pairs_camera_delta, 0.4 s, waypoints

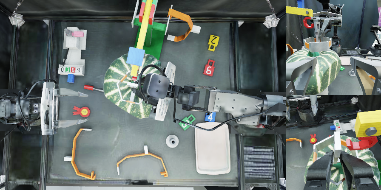R -23 -23 540, -83 -16 53, 23 -97 7, 8. L -173 37 557, 100 -1 -1, 1 99 -10, 63. Camera 853, 0 -9 -100

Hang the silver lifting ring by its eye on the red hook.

R: position x=+0 y=-12 z=-20 rotation rx=+1.1 ry=-3.1 rz=+0.0 grip=-8 | L: rotation rx=+0.0 ry=+0.1 rz=+0.0
